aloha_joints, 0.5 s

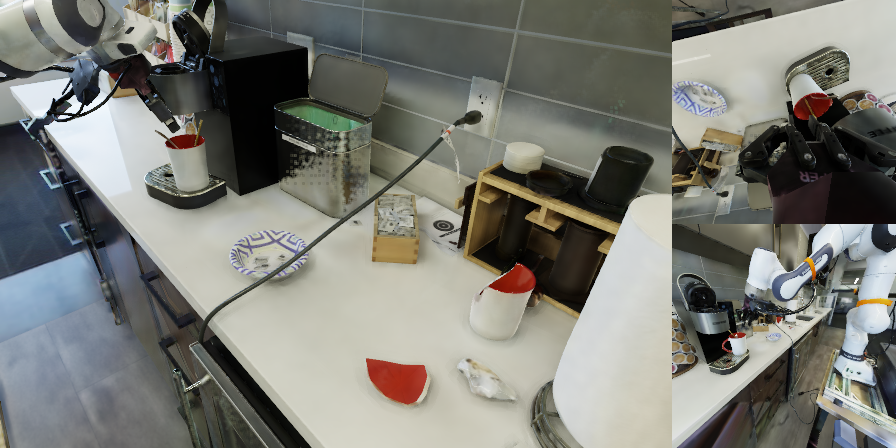R joints 19 1 15 -125 -26 147 62, 536 331 218, 43 3 -90, 13 99 10, 32. Camera 246 -586 547, 53 65 -54, 78 -62 1
[0.337, 0.014, 0.262, -2.185, -0.456, 2.566, 1.081, 0.37]

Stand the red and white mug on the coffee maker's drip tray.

[0.343, -0.128, 0.265, -2.309, -0.383, 2.537, 1.022, 0.37]
